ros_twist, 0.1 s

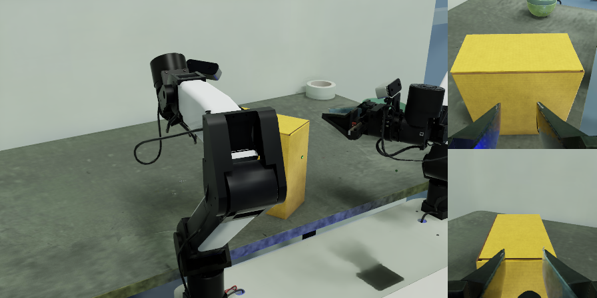R 126 -70 237, 90 43 0, 43 -90 0, 29. L 200 132 238, 40 -82 -42, -90 -43 -1, 30. Camera -640 667 592, 78 -49 -38, -53 -85 0

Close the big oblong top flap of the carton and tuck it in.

finished: true
